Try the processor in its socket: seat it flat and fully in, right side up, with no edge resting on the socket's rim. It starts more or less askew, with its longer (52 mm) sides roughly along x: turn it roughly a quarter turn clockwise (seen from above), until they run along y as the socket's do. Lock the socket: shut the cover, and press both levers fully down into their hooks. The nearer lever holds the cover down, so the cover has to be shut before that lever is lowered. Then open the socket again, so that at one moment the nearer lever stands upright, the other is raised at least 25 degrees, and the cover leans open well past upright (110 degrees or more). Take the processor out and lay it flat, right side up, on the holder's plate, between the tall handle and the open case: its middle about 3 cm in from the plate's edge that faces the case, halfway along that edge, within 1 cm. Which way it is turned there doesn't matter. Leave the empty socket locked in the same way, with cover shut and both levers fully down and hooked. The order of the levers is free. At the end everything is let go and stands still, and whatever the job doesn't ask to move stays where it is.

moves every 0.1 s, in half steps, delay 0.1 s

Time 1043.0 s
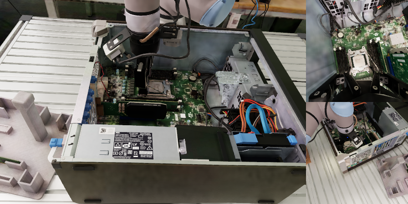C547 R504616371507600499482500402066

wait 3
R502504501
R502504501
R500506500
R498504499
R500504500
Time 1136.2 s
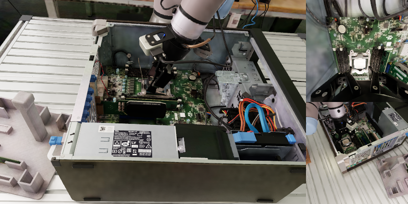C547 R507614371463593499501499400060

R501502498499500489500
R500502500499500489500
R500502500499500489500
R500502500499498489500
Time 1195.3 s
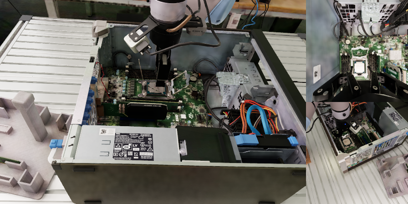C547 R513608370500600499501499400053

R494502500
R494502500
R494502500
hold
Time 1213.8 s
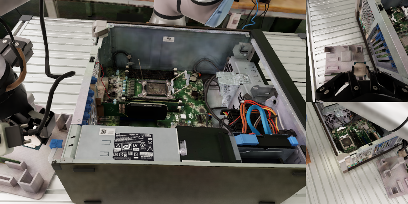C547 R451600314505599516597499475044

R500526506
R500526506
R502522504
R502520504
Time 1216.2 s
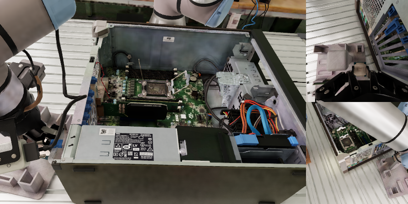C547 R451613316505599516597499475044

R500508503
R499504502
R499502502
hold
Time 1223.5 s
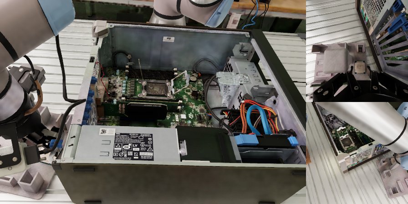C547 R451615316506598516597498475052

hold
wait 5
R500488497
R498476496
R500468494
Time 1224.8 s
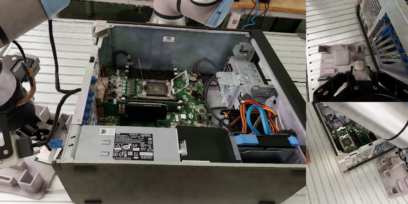C547 R451608315506598516597498475052

R498470496
R498468496
R498466493
R498468493
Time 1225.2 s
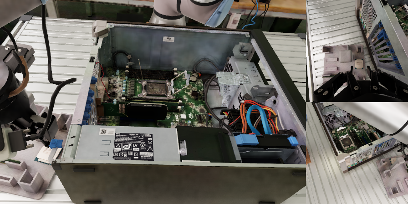C547 R450602314506598516597498475052

R500470494
R498472496
R498470496
R497468495
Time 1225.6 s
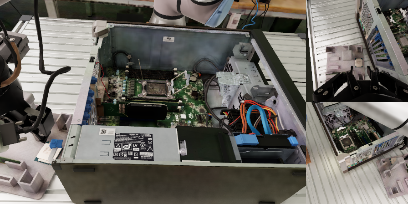C547 R450597313506598516597498475052

R498468496
R498468496
R498470496
R500470494
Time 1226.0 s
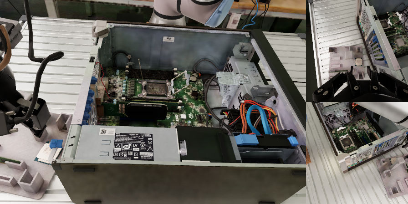C547 R450591312506598516597498475052

R500470494
R500468494
R498468496
R498468496
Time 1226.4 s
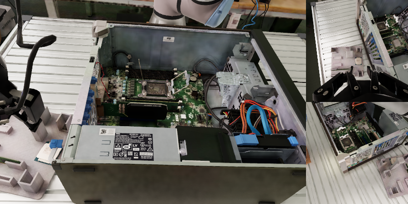C547 R450585311506598516597498475052

R500474497
R506476502499502502460
R513478509499506502460
R518476513497510503460
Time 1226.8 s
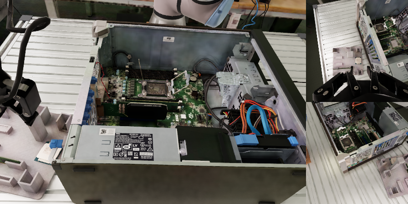C547 R450580311505599516597499475045

R519478514497510500463
R519478514496510502478
R512484510497508500489
R514488515499508502500
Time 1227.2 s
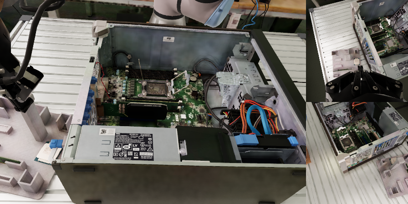C547 R453576313505599513595499469002

R517492517499510502500
R523490522497512503500
R524492518496512502500
R526490519496510502500
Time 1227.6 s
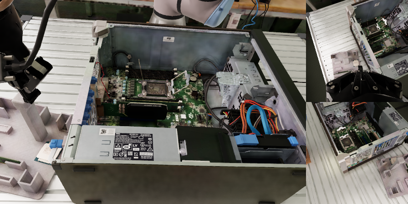C547 R457574316505599512593500463001

R526490519496512502500
R524490521497512503500
R515496513499508502500
R516498512499506502500
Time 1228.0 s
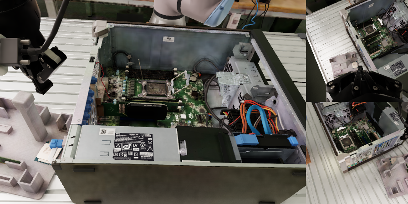C547 R461572320504599509590500456001

R519498514499508502500
R528498519499512502500
R528498519499512502500
R527498518499512502500
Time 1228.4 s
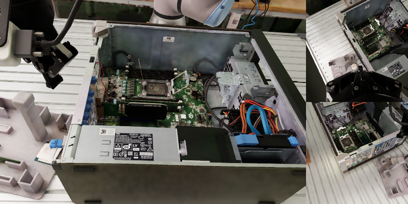C547 R465571322504600508587501451001

R527496518499510502500
R527498518499512502500
R522500514498508499500
R522502514500510500500
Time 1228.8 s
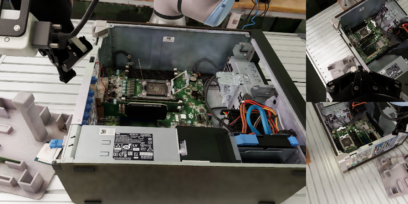C547 R470570325503600507584501445001

R524502515500508500500
R528502519499512502500
R530502518499510502500
R530504518499510502500
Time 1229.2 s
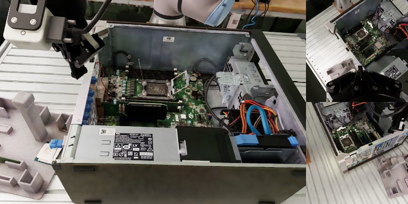C547 R475570328503600506580501440001

R528504516500510500500
R527504518500512500500
R528502514500512500500
R530504518500510500500
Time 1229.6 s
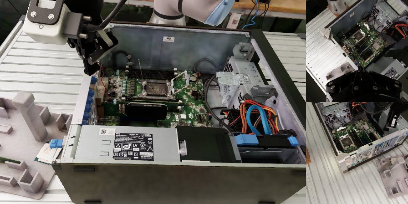C547 R479570331504600505576501435001

R528502516499510502500
R530504518499510502500
R529502515499510502500
R528504516500510500500
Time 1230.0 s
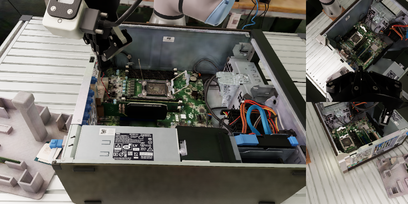C547 R484570334503600504572501430001

R528504516500512500500
R530504518500512500500
R528502516499510502500
R528502516499510502500
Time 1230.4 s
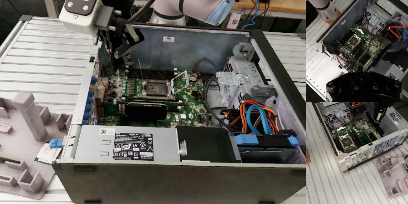C547 R490570337503600504566501425001

R528504516500510500500
R528504516500510500500
R528504516500510500500
R530504518499512502500
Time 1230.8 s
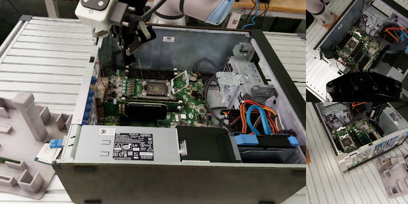C547 R495570339503600503562501421001

R531504516500512500500
R531504516500510500500
R528504516502510501500
R527504518500510503500
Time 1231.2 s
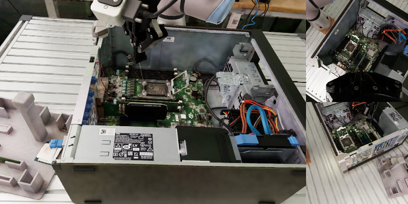C547 R501571343503600503556501417001

R528502516499510502500
R528502516500510500500
R530504518500512500500
R528504516500512500500
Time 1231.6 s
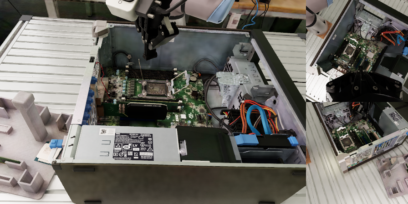C547 R505571345502600502551501414001

R530504518499510502500
R528504516499510502500
R528504516500510500500
R525504517500512500500
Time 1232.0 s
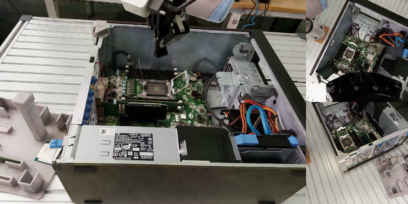C547 R511571348501600501544500410001

R528504516500510500500
R530504518500510503500
R530504518500510503500
R528504516500512500500
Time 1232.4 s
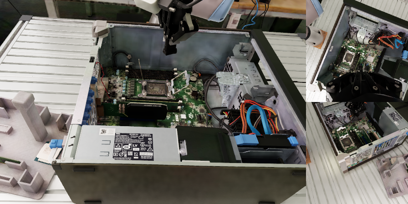C547 R516571351501600501538500408001

R527506518500512500500
R528504516500510500500
R527504518499510502500
R525508517499510502500
